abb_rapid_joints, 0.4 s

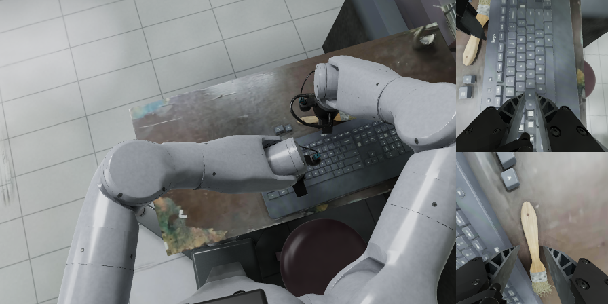R joints 7 -51 -64 -73 52 21 37, 414 -364 16, -3 -12 -99, 97 -24 0, 39. L joints 10 -106 31 -74 -100 40 11, 274 -244 38, 4 -33 -94, -99 -13 0, 16. Camera 142 -29 990, 23 -5 -97, -21 -98 0
T_ROB_R: MoveAbsJ [7.5,-50.7,-64.4,-72.8,51.9,21.2,36.7], vmax, fine, tool0;
T_ROB_R: g_MoveTo 38.8;
T_ROB_L: MoveAbsJ [10.4,-105.6,31.0,-74.2,-100.0,39.5,11.5], vmax, fine, tool0;
T_ROB_L: g_MoveTo 16.3;

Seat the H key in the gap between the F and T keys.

T_ROB_R: MoveAbsJ [7.5,-50.7,-64.4,-72.7,51.9,21.2,36.7], vmax, fine, tool0;
T_ROB_R: g_MoveTo 40.2;
T_ROB_L: MoveAbsJ [10.7,-105.9,31.3,-73.7,-99.9,39.4,11.3], vmax, fine, tool0;
T_ROB_L: g_MoveTo 0.0;
